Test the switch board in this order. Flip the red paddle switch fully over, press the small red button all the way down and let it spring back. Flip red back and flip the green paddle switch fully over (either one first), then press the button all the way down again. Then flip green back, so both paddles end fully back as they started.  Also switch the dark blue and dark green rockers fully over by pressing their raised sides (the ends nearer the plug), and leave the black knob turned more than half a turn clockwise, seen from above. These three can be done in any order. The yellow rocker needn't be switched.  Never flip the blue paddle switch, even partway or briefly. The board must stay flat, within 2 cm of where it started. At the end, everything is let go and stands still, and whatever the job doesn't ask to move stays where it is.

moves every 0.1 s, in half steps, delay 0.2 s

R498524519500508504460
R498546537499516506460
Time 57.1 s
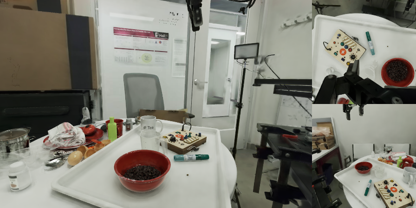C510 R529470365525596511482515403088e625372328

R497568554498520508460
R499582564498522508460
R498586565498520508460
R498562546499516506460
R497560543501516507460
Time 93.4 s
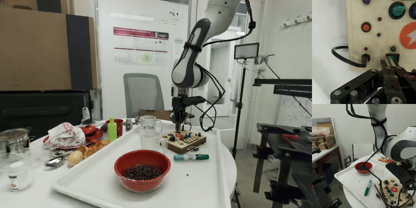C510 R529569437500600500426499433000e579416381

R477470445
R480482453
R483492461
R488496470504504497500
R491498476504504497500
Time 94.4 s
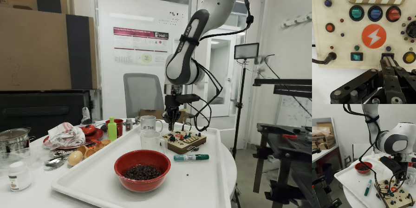C510 R519566426499600499427498431000e576413376

R499512506504504497500
R498508508505504498500
R499504506505504498500
R499502506505504498500
R499500506505504498500
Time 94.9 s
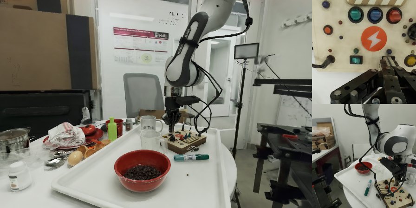C510 R519568426500600498427498431000e575415377

R499500506505504498500
R500500504
hold
hold
hold
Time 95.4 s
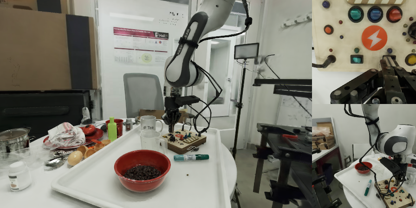C510 R519567426500600499426500433000e574415376

R501502503
hold
hold
hold
hold
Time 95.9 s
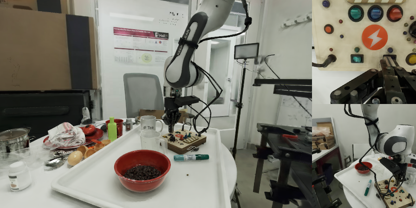C510 R519568427501600501426501433000e573415375

hold
R500504500
R502510501
R502514501
R501516503
R500516504
R499518506
R498520508
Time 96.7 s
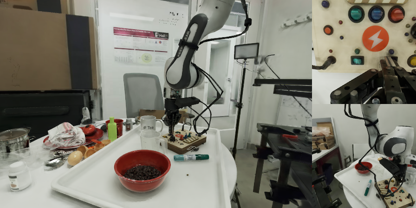C510 R519569427501600501426501433000e573416376

R499522511
R500522509
R500522509
R499522506
R500520504
R500520504
R501520503
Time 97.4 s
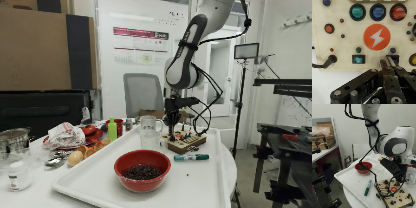C510 R519569428500600501426501433000e573416376

R501520503
R501520503
R506496501
R514472498
R510460487497482501500
R507450477497466501500
R506446465497452501500
R508446455496444500500
R511452448494440499540
R515458445494440499540
R516466443494440499539
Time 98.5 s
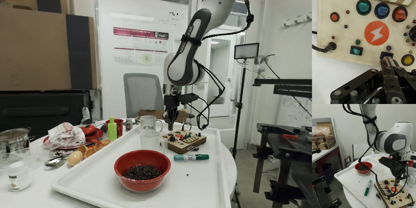C510 R518564426500600503442502418001e575412375

R518474442496440500529
R517478441496440500520
R514480442497438501511
R512482446497438501500
R510484451497438501500
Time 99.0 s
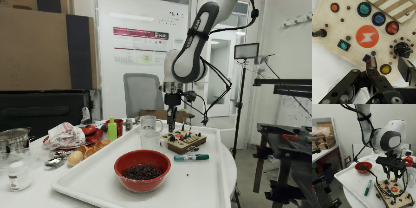C510 R519562417501600502475502403041e578408374

R511490459496440503500
R509494467496440503500
R508500479496442503500
R504504491496446503500
R499508497496456503500
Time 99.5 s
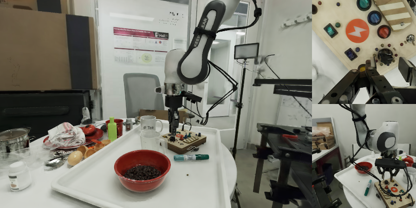C510 R519563410501600501512501401042e579408375

R497512501496458503500
R495514502496460503500
R489516504496458503500
R488514506498452504500
R491512505498448504500
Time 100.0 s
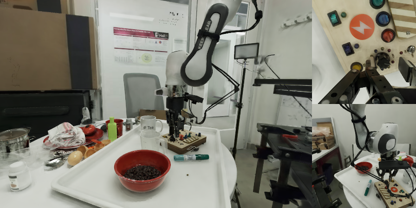C510 R520565410501600501538501408042e581409378

R491508505496460503500
R491504505496476503500
R491500505496486503500
R491498505496492503500
R490496502497494501500
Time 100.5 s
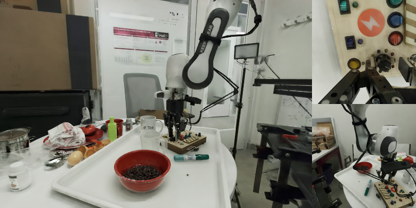C510 R520568410501600501558500418042e581411380

R492496503
R495496502
hold
hold
hold
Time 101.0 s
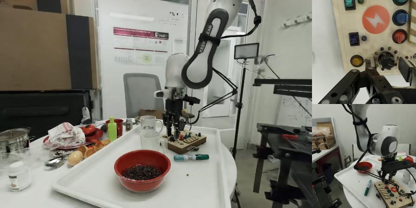C510 R519567410499600500560501420042e582411381

hold
hold
hold
hold
hold
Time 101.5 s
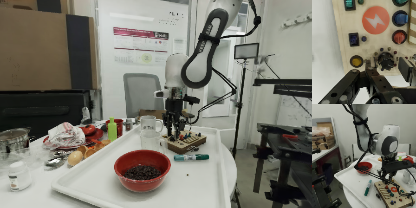C510 R519567410500600500561500420042e582411381

R500500500500500500460
R500504500500500500460
R500504500500500500461
R500504500502500501471
R500504500502500501477
R500504500502500501477
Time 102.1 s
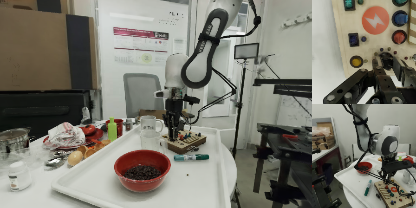C510 R519567410500600500561500420023e582411381

R500504500502500501477
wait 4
R500520500501520503490
R500520500501540503490
R501518498500568500490
R505516498498594499490e473504478
R509514495500618500490
R514510489504618500490
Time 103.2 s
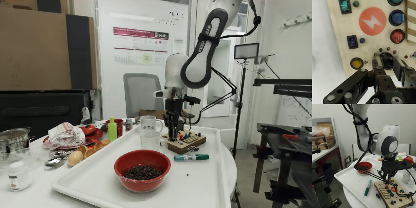C510 R519567410500600500549500413023e581411380

R518508486505612503490
R520506485502610501490
R521504483495610497490
R521502483491610496490
R523502484496610494490
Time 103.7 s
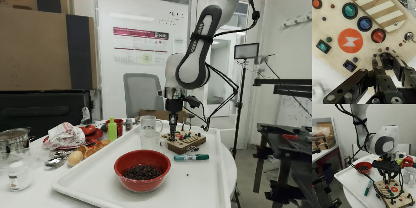C510 R519567410500600501479501402023e576410373

R523502484503610493490
R523502484508608493490
R523502484503608495490
R523504484496608498490
R522508486493610501490
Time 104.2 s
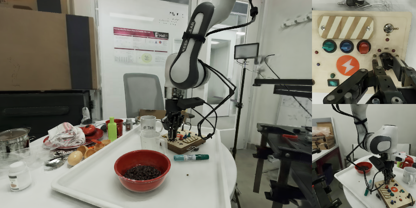C510 R519567410500600501422501438023e571410367

R522508491494610499490
R522512491498610495490
R522514491500610491490
R519512489501610489490
R516514490499608493490
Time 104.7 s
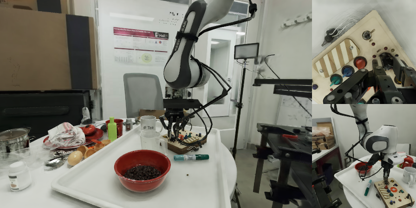C510 R519567409499600500400499501023e568410362

R516518490496608498490
R516520490494610499490
R516520490494610495490
R516520490492610489490
R516522490496610489490
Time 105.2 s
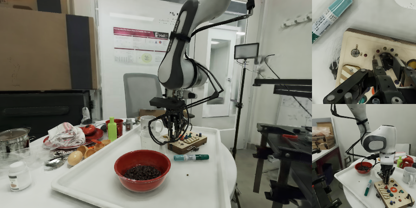C510 R519567409499600501423498564023e563411355

R516524490500596496490
R516526490503584499490
R516526490502556501490
R519524489501534498490
R520522490499518497490
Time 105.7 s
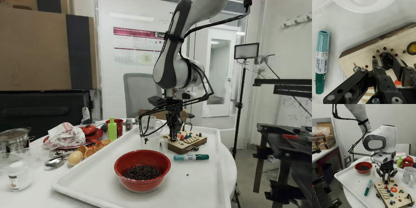C510 R519567409500600501473499596023e560413349

R521522488499512497490
R500500500500500500490
hold
hold
hold
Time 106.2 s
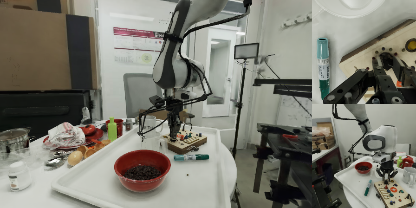C510 R519567409499600501481498598023e560413349

hold
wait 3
R500500500500502500514
R500500500500502500511
R500500500500502500511
hold
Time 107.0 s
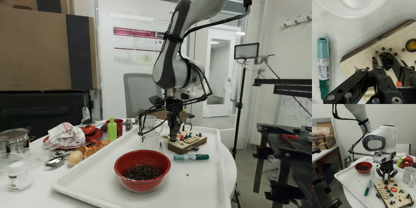C510 R519567409499600502480498598026e560413349

hold
hold
hold
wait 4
R501482498
R501464498
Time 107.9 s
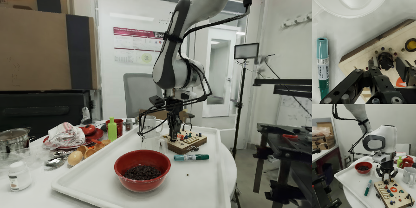C510 R519567409499600502480498598034e560413348

R501438498
R500414491
R504400486496498500540
R511392481494498499540
R517408477494498499540
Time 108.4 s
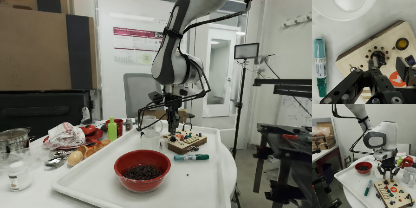C510 R517562412499600504481496598035e561411346

R523426475494498499540
R525452476495498497532
R524472478495498497523
R523482480495498496513
R519486483
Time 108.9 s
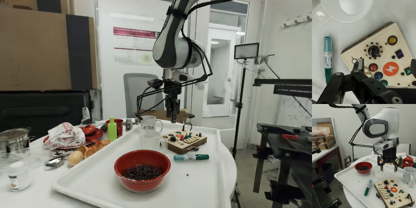C510 R516549412498600503481496598079e566403343

R518486484
R517486484
R513486486
R510488489
R505490494
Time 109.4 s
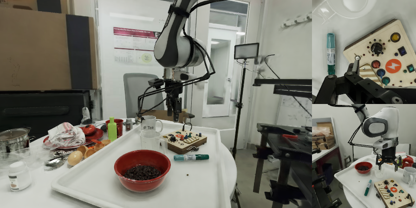C510 R518548410499600502481498598087e567401342

R502496496
hold
R499504502
R498504504
R498504504
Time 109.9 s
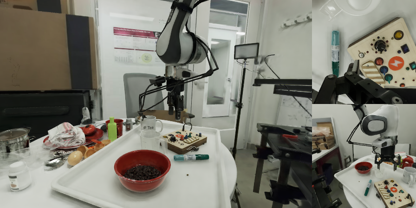C510 R519547409499600501481499598087e569399342

R498504504
R498504504
R498504504
R498504504
R498504504
R498504504
R498504504
R498504504
R496504503
R496504503
R496502505
R494500504
R494500504
R496500503
hold
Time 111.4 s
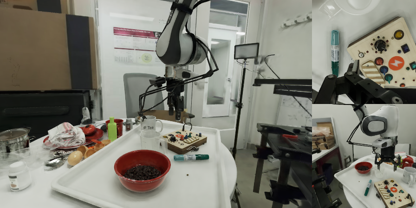C510 R519547409500600501480499598087e568400342

hold
hold
hold
hold
hold
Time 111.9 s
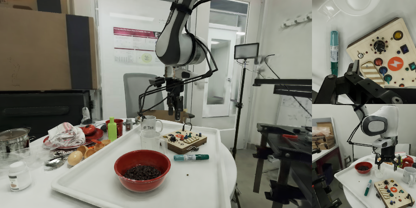C510 R519547409500600501480499598087e568400342

hold
hold
hold
hold
hold
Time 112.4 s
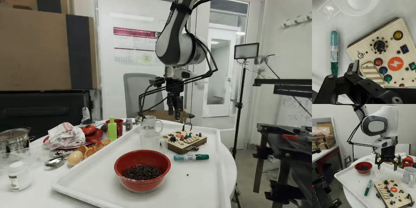C510 R519547409500600501480499598087e568400342

hold
hold
hold
hold
hold
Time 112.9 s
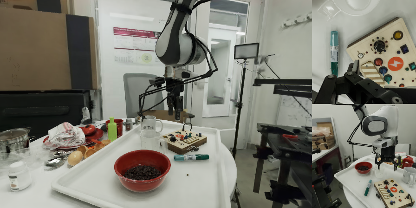C510 R519547409500600501480499598087e568400342

done
